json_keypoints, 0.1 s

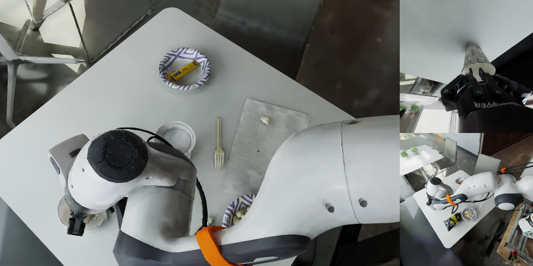R 801 386 103, 39 19 -90, -43 90 0, 26. Camera 503 401 765, 23 -39 -89, -86 -51 1
{"arm": {"points": [754.0, 363.2, 211.0, 810.7, 365.4, 102.9, 791.0, 406.7, 103.0]}}

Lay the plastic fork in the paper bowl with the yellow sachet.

{"arm": {"points": [728.3, 340.7, 268.4, 783.9, 341.7, 159.6, 764.7, 383.5, 159.8]}}
